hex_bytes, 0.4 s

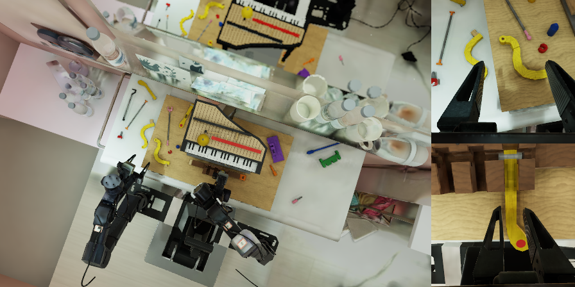R 18 1173 -110, 13 91 39, 96 -1 -30, 20. L -304 1095 -7, 39 58 72, 88 0 -48, 59. Camera 1296, 0 100 6, 100 0 0

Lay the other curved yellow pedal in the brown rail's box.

8047E67F582B7EF7A8CFA8387CF83682F7D77C1B1A
